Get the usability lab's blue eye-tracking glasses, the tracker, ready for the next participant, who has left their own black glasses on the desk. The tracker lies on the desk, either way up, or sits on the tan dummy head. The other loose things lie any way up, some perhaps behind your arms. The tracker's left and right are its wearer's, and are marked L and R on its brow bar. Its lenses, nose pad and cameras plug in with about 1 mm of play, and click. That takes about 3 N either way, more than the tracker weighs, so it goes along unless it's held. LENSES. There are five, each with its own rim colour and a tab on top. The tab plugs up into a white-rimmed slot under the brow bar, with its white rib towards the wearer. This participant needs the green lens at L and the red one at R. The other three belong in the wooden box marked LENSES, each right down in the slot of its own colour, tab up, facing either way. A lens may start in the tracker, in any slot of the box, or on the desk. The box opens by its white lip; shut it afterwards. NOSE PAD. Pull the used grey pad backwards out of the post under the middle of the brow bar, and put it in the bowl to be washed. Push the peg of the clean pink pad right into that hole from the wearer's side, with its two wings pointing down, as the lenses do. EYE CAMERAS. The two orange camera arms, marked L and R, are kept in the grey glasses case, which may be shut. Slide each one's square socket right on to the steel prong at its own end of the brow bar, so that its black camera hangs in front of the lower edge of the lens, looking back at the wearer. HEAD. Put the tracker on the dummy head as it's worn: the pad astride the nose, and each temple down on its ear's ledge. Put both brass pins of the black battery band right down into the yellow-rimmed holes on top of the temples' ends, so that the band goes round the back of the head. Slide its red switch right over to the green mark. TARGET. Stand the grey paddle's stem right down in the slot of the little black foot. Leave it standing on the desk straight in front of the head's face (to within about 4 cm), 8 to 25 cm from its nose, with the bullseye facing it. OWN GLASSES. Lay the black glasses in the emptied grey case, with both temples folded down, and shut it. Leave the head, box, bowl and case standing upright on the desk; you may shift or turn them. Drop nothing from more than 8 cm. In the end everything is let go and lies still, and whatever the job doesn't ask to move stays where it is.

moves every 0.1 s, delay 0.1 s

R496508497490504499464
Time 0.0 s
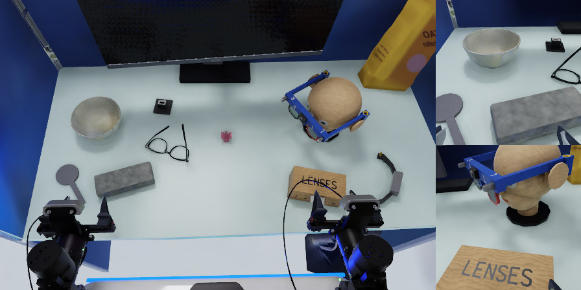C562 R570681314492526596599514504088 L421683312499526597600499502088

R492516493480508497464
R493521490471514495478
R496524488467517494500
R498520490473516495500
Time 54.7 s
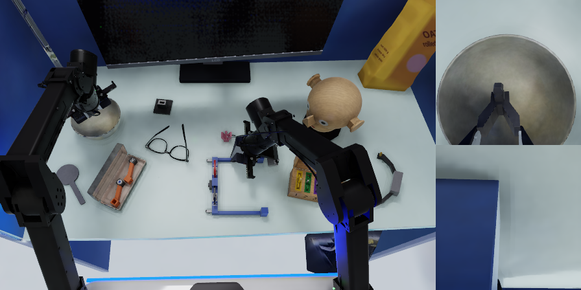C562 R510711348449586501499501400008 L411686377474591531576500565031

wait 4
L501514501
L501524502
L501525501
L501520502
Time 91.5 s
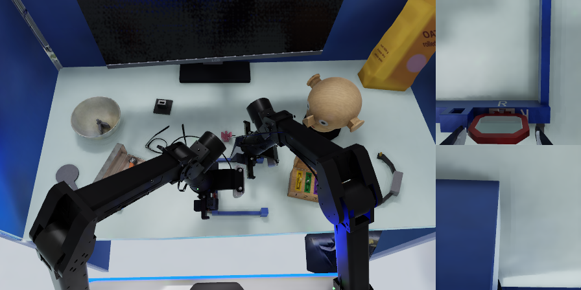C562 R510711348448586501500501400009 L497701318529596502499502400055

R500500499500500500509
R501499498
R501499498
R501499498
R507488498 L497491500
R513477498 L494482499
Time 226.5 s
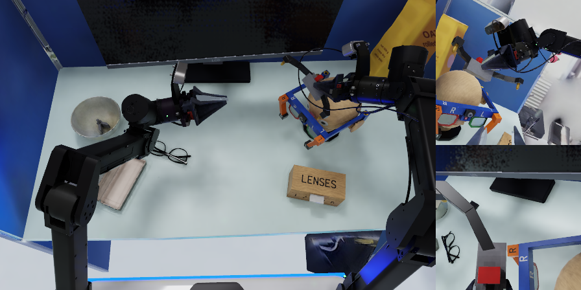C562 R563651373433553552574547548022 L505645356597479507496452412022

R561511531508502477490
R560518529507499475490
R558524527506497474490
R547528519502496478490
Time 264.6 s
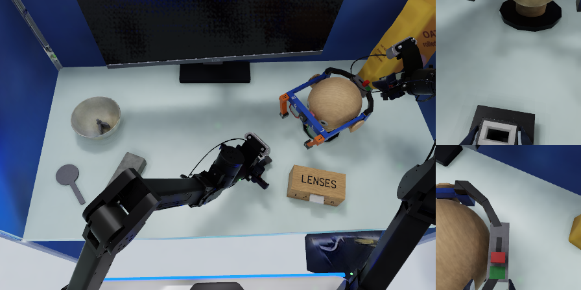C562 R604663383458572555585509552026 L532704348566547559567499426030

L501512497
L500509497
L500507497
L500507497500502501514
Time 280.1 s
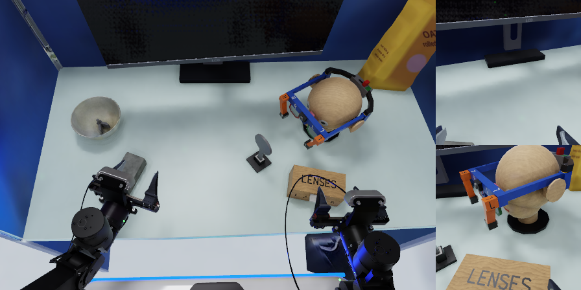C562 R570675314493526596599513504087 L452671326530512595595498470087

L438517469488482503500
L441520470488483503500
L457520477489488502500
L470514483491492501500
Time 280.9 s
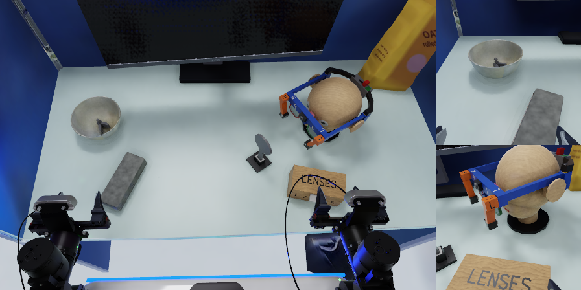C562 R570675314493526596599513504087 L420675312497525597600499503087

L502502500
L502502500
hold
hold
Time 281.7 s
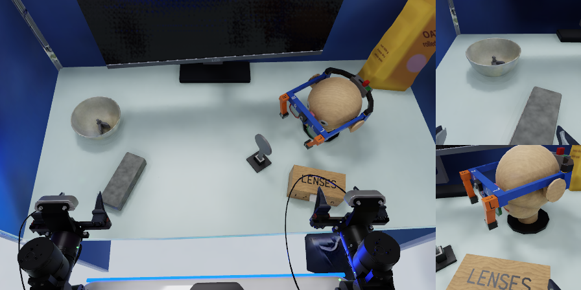C562 R570675314493526596599513504087 L421676312498525597600499502087

hold
hold
hold
hold
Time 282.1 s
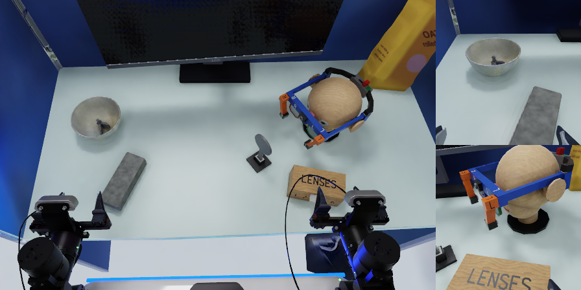C562 R570675314493526596599513504087 L421676312498525597600499502087

hold
hold
hold
hold
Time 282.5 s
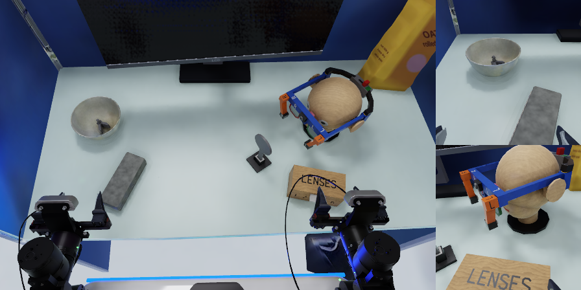C562 R570675314493526596599513504087 L421676312498525597600499502087

done
